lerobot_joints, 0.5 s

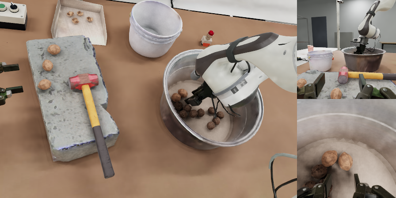R joints 35 14 -18 -146 68 168 -94, 475 -429 41, 25 19 -95, 72 -69 5, 47. L joints -94 42 67 -152 -144 74 146, 421 142 194, 23 -97 0, -97 -23 0, 66. Camera -18 11 847, 49 -28 -83, -12 -96 25
{"right_j1.pos": 35.3, "right_j2.pos": 13.6, "right_j3.pos": -18.4, "right_j4.pos": -145.9, "right_j5.pos": 68.3, "right_j6.pos": 168.5, "right_j7.pos": -93.7, "right_grip.pos": 53, "left_j1.pos": -94.3, "left_j2.pos": 42.2, "left_j3.pos": 66.5, "left_j4.pos": -151.6, "left_j5.pos": -144.5, "left_j6.pos": 73.5, "left_j7.pos": 145.8, "left_grip.pos": 75}

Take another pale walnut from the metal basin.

{"right_j1.pos": 34.3, "right_j2.pos": 19.8, "right_j3.pos": -16.8, "right_j4.pos": -140.7, "right_j5.pos": 70.4, "right_j6.pos": 168.2, "right_j7.pos": -94.4, "right_grip.pos": 52, "left_j1.pos": -94.3, "left_j2.pos": 42.2, "left_j3.pos": 66.5, "left_j4.pos": -151.6, "left_j5.pos": -144.5, "left_j6.pos": 73.5, "left_j7.pos": 145.8, "left_grip.pos": 75}
